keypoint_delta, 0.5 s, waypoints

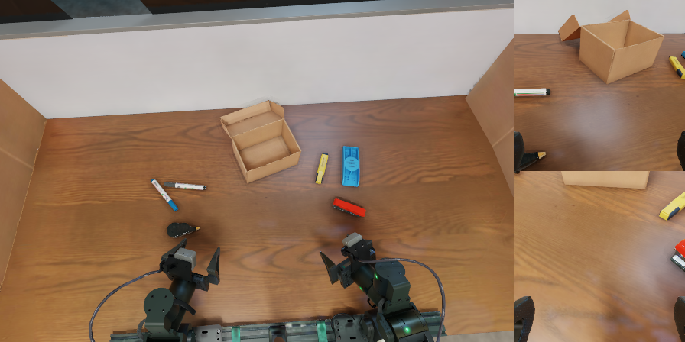R 205 815 148, -44 51 74, 86 1 51, 87. L -150 771 139, 29 26 92, 96 -13 -26, 91. Camera 940, -1 91 42, 100 1 0

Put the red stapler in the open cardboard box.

R540479553497524455457516479
